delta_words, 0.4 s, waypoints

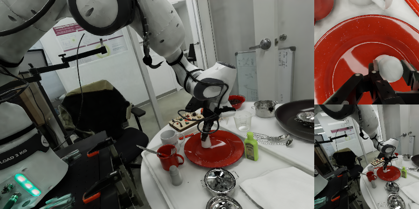R 105 442 625, -34 92 17, 46 0 89, 39. Camera 507, -10 34 93, 96 28 0

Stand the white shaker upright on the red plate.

R right 2 down 4 away 1 tipaway 0 close 38
